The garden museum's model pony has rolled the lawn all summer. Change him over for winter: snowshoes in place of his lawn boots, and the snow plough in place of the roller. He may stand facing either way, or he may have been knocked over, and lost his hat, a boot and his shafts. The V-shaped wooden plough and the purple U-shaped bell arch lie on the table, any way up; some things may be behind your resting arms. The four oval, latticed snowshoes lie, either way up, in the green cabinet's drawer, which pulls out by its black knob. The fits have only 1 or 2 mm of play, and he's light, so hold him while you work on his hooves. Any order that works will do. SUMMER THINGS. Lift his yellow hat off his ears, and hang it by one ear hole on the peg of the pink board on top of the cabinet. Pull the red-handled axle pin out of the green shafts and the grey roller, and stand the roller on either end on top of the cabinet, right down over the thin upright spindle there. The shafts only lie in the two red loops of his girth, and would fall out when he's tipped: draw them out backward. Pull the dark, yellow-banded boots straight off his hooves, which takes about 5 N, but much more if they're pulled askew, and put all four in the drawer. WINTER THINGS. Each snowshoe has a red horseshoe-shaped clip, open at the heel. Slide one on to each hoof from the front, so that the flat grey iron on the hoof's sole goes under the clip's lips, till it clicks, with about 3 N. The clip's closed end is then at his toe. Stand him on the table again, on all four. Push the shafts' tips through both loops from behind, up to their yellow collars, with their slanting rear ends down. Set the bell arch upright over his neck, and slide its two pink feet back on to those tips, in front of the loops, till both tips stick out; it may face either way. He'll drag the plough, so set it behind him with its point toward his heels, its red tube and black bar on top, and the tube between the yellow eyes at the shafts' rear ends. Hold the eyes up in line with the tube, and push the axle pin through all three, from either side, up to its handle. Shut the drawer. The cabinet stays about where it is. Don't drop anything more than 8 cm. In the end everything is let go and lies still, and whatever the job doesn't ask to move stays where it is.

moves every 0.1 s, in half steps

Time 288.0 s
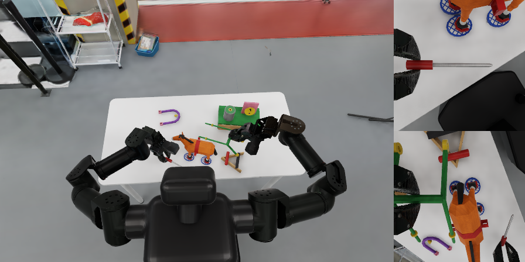C562 R544772387445581520425441531014e619712304 L461800367519598490453500412015e389730312

R498512430504476506490
R502512444502482502490
R503524460502486502490
R498532468502488502490
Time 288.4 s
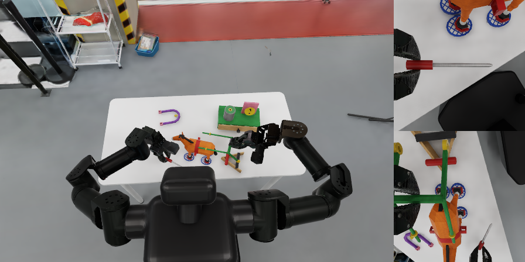C562 R544775377441579515423439519014e621710300 L461800367519598490453500412015e389730312

R502534472500492502490e499516490
R499530484e496518494
R498528494
R498524496
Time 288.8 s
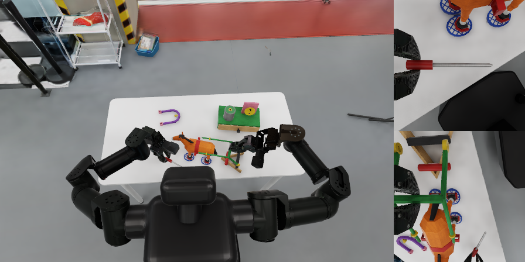C562 R544781374440579514423438517014e620713299 L461800367519598490453500412015e389730312

R498522498
R498520498
R498514496
R498512496
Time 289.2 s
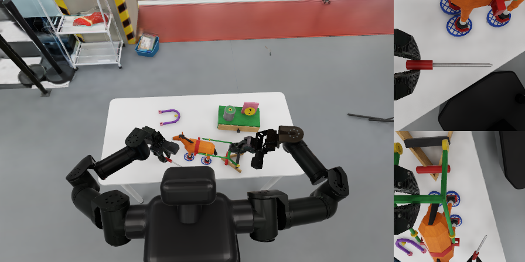C562 R544784374440579514423438517014e620714299 L461800367519598490453500412015e389730312

R498516496
R498518496
R498514496
R498506498
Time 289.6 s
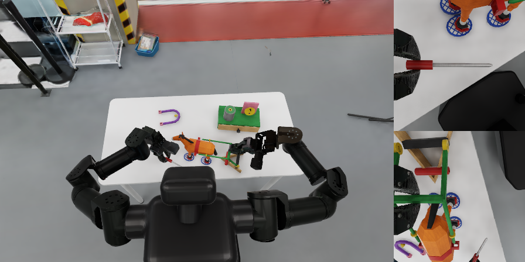C562 R544786374440579514423438517014e619715299 L461800367519598490453500412015e389730312

R498504498
R498502498
R498502496
R498502498
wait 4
R496500500
R492500501
R492500501498500500490
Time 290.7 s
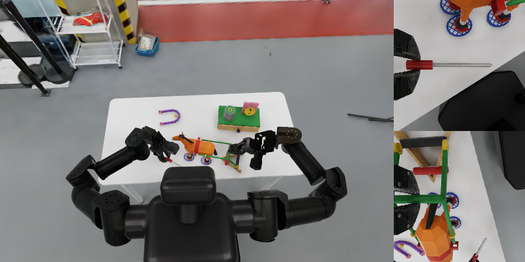C562 R543787374440579513423438518014e619716300 L461800367519598490453500412015e389730312

R492500501
R492500501
R488502501
R482502503
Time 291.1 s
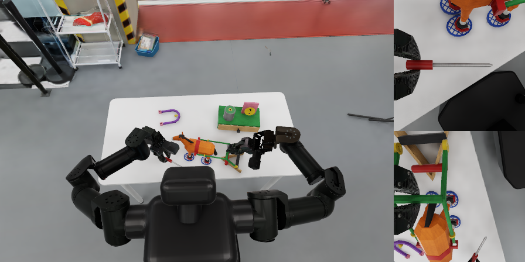C562 R541787374440579513423438518014e618717301 L461800367519598490453500412015e389730312

R478502505
R474500506
R474500506
R478500505
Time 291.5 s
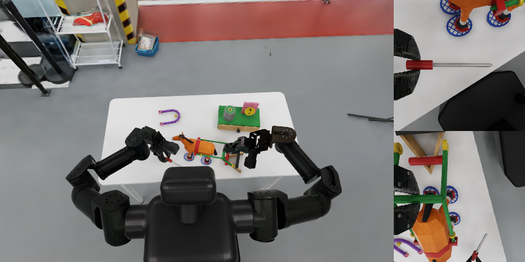C562 R537787375440579513423438518014e617719302 L461800367519598490453500412015e389730312

R482502503
R484502503
R484500503
R486500503
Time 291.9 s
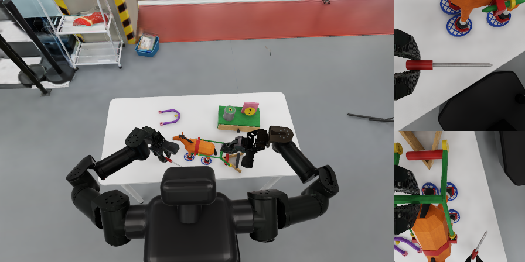C562 R534788376440579513423438518014e615721303 L461800367519598490453500412015e389730312

R488500503
R488500501
R492500501
hold
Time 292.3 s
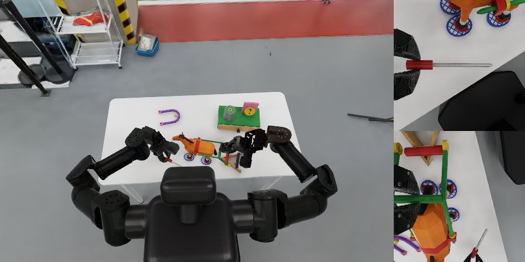C562 R532788376440579513423438518014e615722304 L461800367519598490453500412015e389730312

hold
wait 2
R498502502 L510500493499498492490
R496506502502498502490 L521500487495494484490
R496508504 L527502480494492476490
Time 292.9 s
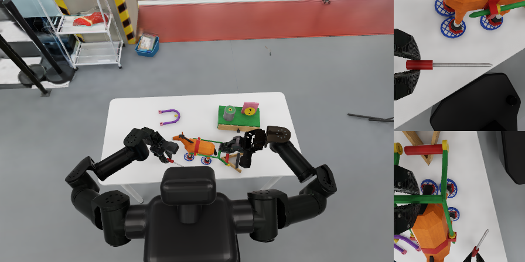C562 R532788377439578513424438517014e614722304 L464799365528595489455502411015e388731310

R496506502500498504490 L534502474492490469490
R498506502 L538502470490488467490
R500506500500500504490 L540500468490488465490
R500506500502500506490 L540502468490488463490
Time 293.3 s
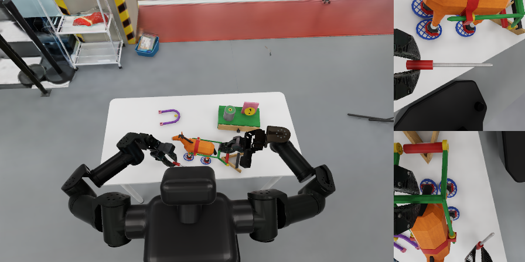C562 R531789377437576513425435516014e614723304 L473799360551585486463507407015e386734303

R500508498502500506490 L538504470490488465490
R502508500502500506490 L536506470488486467490
R502508500501500508490 L538504468488486467490
R502508500500500506490 L536504468486482471490
